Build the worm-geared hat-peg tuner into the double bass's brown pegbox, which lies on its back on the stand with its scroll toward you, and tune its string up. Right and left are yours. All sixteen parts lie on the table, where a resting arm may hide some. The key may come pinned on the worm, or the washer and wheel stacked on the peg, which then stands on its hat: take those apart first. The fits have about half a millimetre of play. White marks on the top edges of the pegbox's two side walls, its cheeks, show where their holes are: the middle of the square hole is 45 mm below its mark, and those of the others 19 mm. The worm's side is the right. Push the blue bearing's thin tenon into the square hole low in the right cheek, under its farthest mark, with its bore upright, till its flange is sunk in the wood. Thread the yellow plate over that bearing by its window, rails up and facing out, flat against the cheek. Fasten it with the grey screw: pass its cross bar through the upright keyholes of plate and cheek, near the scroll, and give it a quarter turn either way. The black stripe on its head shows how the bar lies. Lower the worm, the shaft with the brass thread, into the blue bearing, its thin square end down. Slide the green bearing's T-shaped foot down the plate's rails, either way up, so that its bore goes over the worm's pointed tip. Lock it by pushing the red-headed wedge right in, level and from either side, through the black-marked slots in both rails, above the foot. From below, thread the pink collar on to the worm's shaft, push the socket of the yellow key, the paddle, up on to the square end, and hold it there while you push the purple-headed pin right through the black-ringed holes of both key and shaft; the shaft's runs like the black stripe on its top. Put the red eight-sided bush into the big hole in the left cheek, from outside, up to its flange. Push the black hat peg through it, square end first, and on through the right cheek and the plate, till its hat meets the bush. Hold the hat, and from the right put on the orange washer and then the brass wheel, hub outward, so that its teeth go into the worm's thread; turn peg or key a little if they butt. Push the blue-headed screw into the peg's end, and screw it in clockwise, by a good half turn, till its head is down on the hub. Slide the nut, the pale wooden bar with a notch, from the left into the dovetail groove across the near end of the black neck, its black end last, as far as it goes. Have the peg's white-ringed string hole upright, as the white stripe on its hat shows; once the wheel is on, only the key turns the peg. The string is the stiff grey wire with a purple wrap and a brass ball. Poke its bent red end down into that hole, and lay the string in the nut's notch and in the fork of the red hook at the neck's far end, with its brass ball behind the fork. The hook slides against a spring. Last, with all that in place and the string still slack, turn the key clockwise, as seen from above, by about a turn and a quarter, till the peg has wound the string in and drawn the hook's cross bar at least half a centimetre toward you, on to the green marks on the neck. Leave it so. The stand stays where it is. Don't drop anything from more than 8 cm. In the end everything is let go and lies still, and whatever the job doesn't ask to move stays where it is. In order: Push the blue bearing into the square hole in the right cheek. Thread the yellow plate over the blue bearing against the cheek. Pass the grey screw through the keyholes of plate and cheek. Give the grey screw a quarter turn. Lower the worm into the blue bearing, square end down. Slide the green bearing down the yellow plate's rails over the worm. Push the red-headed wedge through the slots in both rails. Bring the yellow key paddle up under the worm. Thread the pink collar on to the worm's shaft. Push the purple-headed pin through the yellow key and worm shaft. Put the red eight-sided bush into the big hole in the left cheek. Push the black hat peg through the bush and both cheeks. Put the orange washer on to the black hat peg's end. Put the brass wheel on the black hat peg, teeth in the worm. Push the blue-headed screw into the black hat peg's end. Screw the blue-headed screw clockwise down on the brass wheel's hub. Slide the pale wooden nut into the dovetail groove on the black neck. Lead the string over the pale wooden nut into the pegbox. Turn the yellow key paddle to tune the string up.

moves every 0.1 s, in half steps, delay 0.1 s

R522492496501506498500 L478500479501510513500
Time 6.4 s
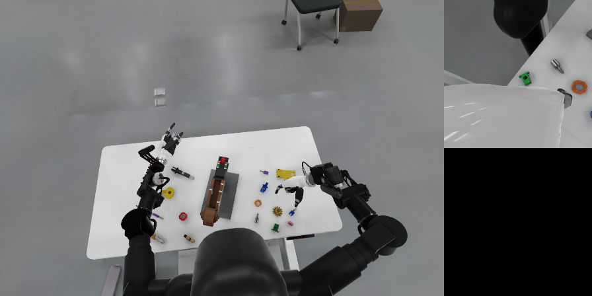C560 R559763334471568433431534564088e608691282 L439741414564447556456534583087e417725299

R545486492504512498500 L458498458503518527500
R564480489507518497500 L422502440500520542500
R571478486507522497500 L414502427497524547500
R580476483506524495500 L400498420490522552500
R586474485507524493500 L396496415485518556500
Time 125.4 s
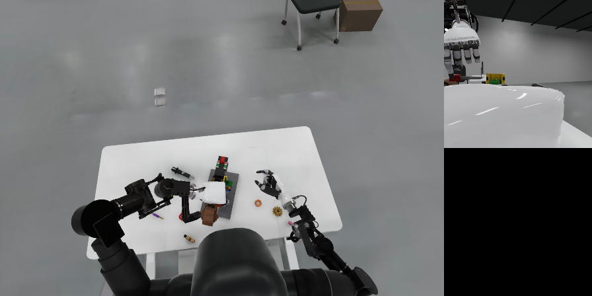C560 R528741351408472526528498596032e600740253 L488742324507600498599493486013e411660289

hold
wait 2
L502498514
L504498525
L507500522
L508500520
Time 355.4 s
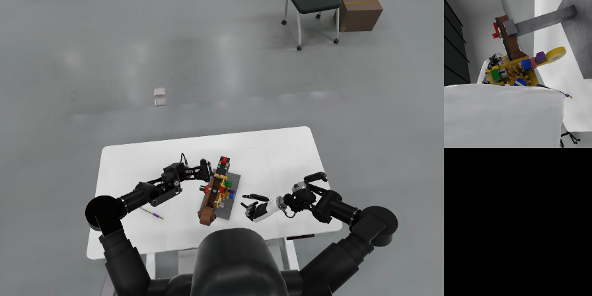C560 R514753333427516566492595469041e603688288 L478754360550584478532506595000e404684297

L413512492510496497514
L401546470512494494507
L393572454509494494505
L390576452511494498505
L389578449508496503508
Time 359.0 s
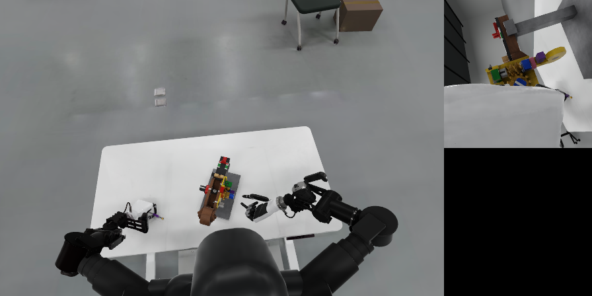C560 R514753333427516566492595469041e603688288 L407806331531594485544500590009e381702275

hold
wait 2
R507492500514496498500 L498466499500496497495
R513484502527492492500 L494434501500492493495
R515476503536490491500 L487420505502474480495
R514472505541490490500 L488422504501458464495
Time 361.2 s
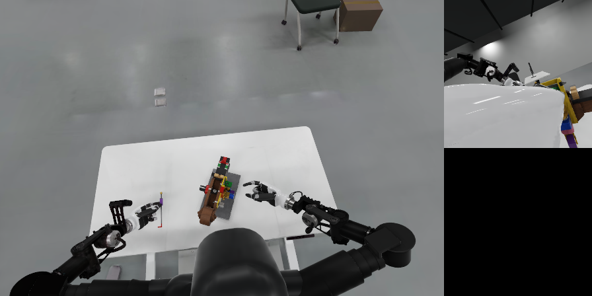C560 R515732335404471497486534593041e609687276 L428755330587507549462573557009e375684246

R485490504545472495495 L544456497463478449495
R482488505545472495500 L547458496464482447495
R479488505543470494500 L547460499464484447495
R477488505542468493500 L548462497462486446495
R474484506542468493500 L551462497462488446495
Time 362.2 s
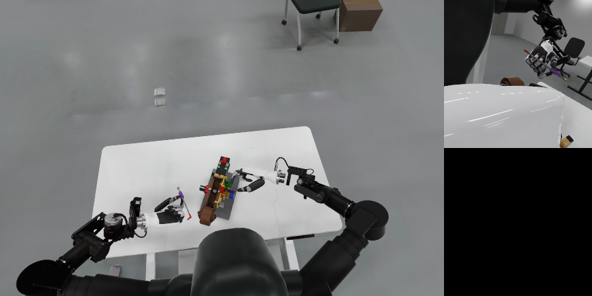C560 R504726337426515435433471569029e599689294 L453734330557476579549587492008e375686254

R451486504531468480500e457504540 L566476493468498441495
R454498502525472478495 L567480491473500442495
R448494500525474478495 L566482490473502444495
R446490501521476481500 L563488491477502452495e511570540
R447492499518480481500 L561492494481502457495e515576535
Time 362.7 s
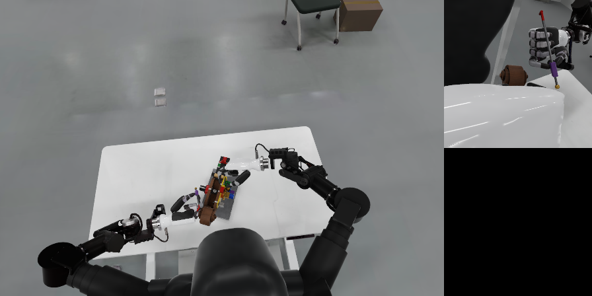C560 R492724338450546426413471540023e587688304 L468727330540471587585547476008e377696266

R448498498514484483500e449498527 L551498494484500464495
R452502498512486484500e451504524 L545496495488500469495
R472508498504492491500 L526496494493502483495
R487502498 L509498494497502493495
hold
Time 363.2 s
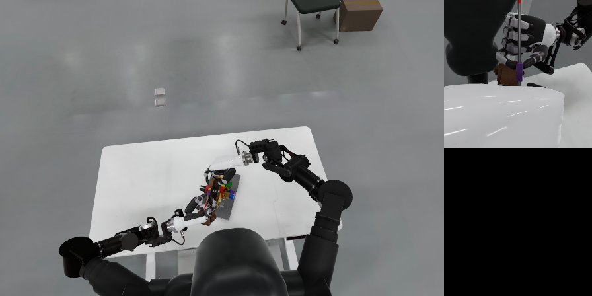C560 R483724338465558426406479528023e576686310 L478726329533471590593523473008e380709272

hold
hold
hold
hold
hold
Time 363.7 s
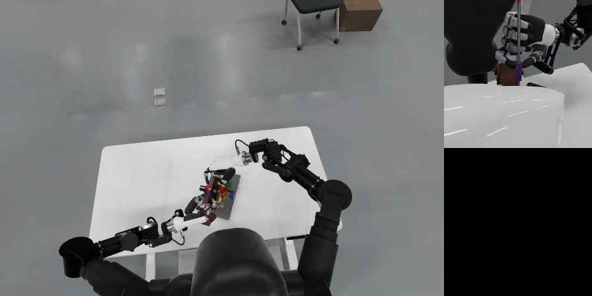C560 R482724338465558426406479528023e575686310 L478726329533471590594523473008e380710272

hold
R494508488500502500500
R489516478501504498500
R490520473
R491520474
R492516480
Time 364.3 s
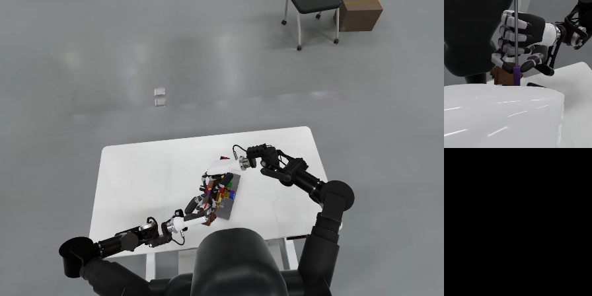C560 R480726334465559428406480529023e577686309 L478726329533471590594522473008e380710272

R495514487
R497508493
R501504496
R501502498500500500479
R502502501500500500479
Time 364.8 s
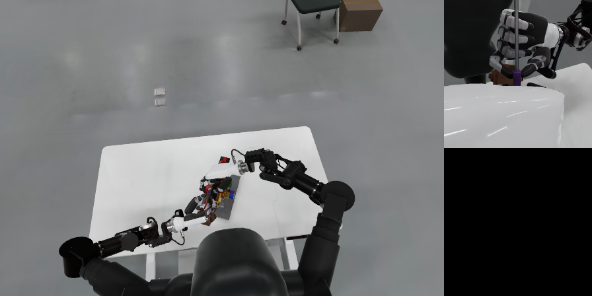C560 R479728331465559427406480529016e577687309 L478726329533471590594522473008e380710272

R502502501500502500495
R502502501500502500495
R502502501500500500495
hold
hold
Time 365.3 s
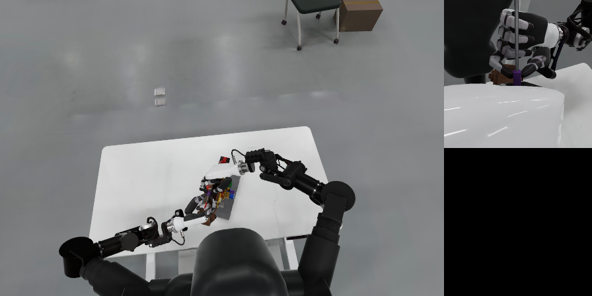C560 R479728331465559428406479529008e578687309 L478726329533471590594522473008e380710272

hold
hold
L500502500499500502522
L500502500500500500522
L500500500500500500512
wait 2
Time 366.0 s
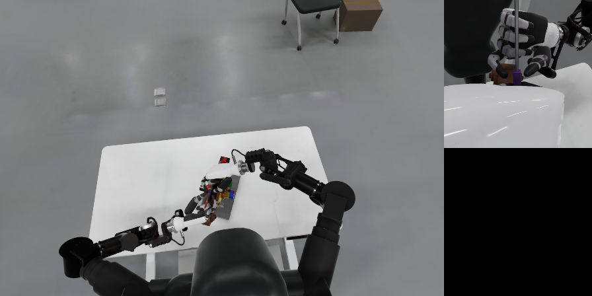C560 R479728331465559428406479529008e578687309 L478726329533471590594522473021e380710271

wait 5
L493506483
L485512465
L480518459
L480520459
L487514476
L493508493
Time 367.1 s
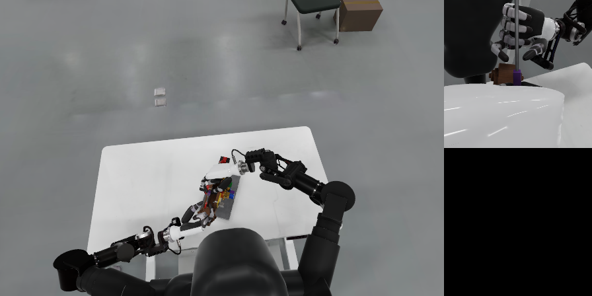C560 R479728331465559428406479529008e578687309 L475729321534471590593523472021e377713263

hold
hold
hold
hold
R507506525514502490495 L477484505507492505500
R516514550530504482495 L454470514513484506500
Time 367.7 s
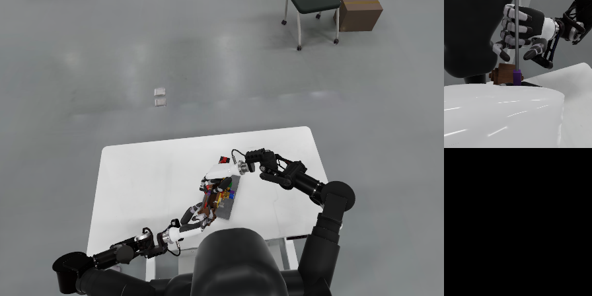C560 R480729332465561429406480529008e577686309 L474728320533471590594523474021e377712260

R520512573544504475495 L429458524519476511500
R524514583552502471495 L418452526521474512500
R524512588555502470495 L407446527522470513500
R524514591556504469495 L402448528522468513500
R521512581551504473495 L407452525521470512500
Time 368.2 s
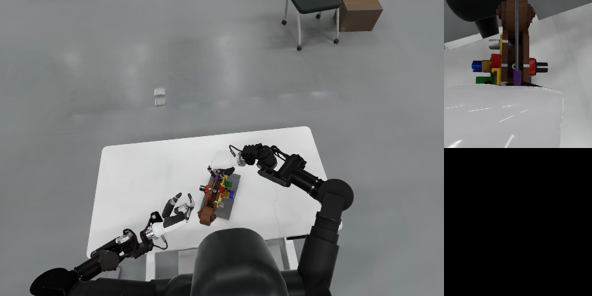C560 R487735353484592463404494527008e574680309 L455715327516455588594534501022e373703248

R516510570544502475495 L413460522518472513500
R512510555538500478495 L423468522515474510500
R508508547533500481495 L432470520513476509500
R501504523516500492495 L460486511507486505500
R494500501 L488500504e501506491
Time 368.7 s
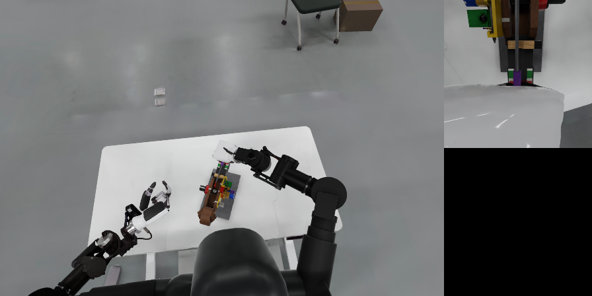C560 R492739370503600498404504529008e569677309 L436703332502442582587540527022e374698237

R497498498
R497498498 L496502502
R496498499
R496498499
hold
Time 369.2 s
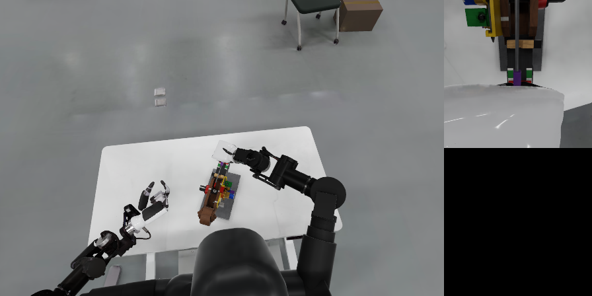C560 R492739370503600499404504529008e569677310 L435704332501442582587541528022e374698236

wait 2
R498510499
R498522499500498500495
R500530497498496499495
R501530496
R501518498
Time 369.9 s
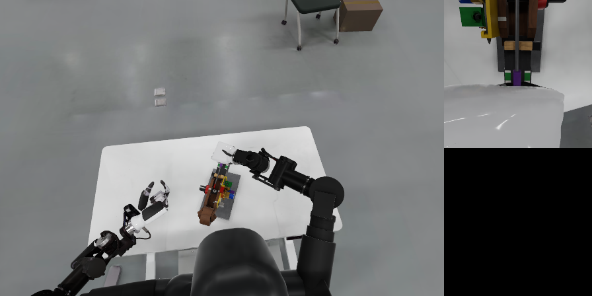C560 R491742369503600499404503527008e569679310 L435704332501442582587540528022e374699236

R503510500
R503504500
R503504500
R503504500
R501504498
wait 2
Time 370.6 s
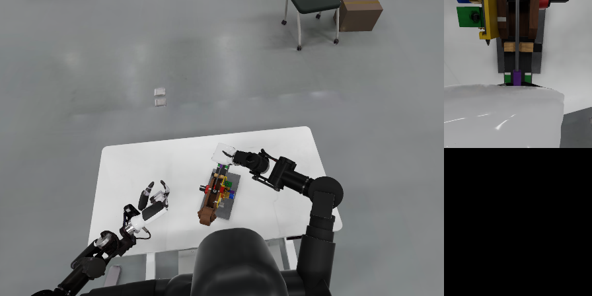C560 R491743369503600499404503527008e568680311 L435704332501442582587540528022e374699236

hold
R502512501
R502522501
R500524500
R498522499
R498512499
R498504499
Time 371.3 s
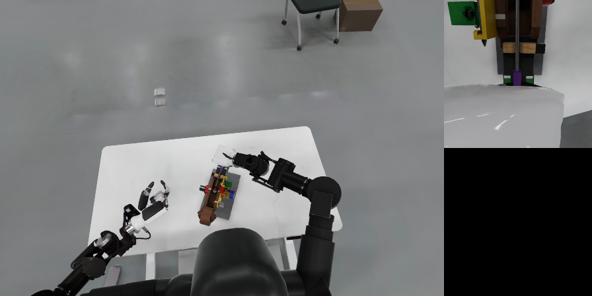C560 R492748370503600499404504527008e568682311 L435704332501442582587540528022e374699236

hold
hold
R500506500
R499512502
R500512500
R500512500
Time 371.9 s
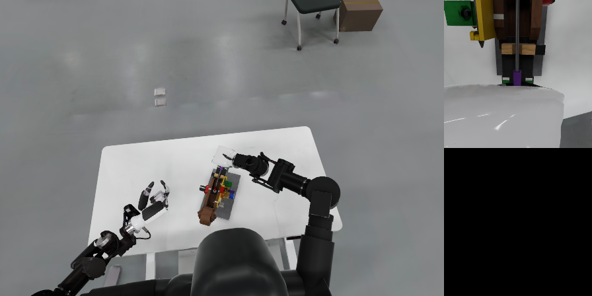C560 R491749369503600499404503527008e568682311 L435704332501442582587540528022e374699236

R500506500
hold
hold
hold
R500500500500500497521
R500500500500500497521
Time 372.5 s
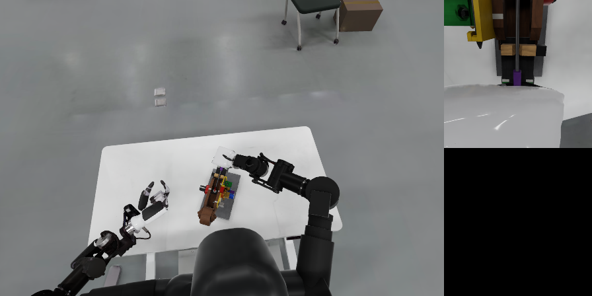C560 R491751369504600498404504527009e568683312 L435704332501442582587540528022e374699236

R500500500500500500513
hold
hold
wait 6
R500482500
R497464500
